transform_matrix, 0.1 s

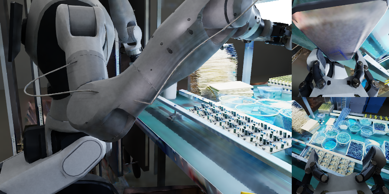R 454 -448 326, 90 36 -24, 37 -93 0, 126. L 348 285 104, 27 3 -96, 66 -73 17, 86. Camera -72 -983 334, 32 92 -23, 94 -33 0
right matrix: 0.222 0.367 0.903 0.454 0.084 -0.930 0.358 -0.448 0.971 -0.003 -0.237 0.326; gripper: 0.126
left matrix: 0.697 0.664 0.272 0.348 0.684 -0.729 0.026 0.285 0.215 0.168 -0.962 0.104; gripper: 0.086

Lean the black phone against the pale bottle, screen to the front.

left matrix: 0.737 0.568 0.366 0.354 0.585 -0.808 0.076 0.286 0.339 0.159 -0.927 0.109; gripper: 0.045
